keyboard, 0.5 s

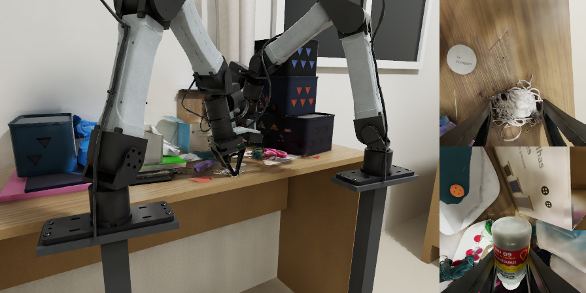R 69 178 974, -19 88 44, -8 -46 88, 36. L 30 237 757, 22 97 8, 34 0 -94, 59. Camera 251, 0 23 97, 100 0 0

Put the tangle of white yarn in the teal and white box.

R> a57 r41 s6 k4 q10 l5 x12 L> d4 r31 w7 i5 l2 x17
